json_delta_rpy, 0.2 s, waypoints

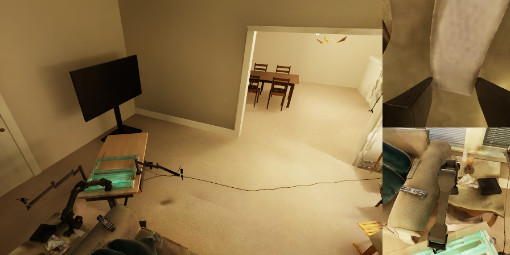R 377 -219 151, -2 -3 -100, 96 -27 -2, 37. Camera 1518 727 1856, -86 8 -51, 10 100 0

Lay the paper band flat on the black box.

{"arm": {"position": {"x": -6.2, "y": -15.6, "z": 4.9}, "rotation": {"roll": 0.3, "pitch": -1.2, "yaw": -12.1}, "grip": 0.38}}
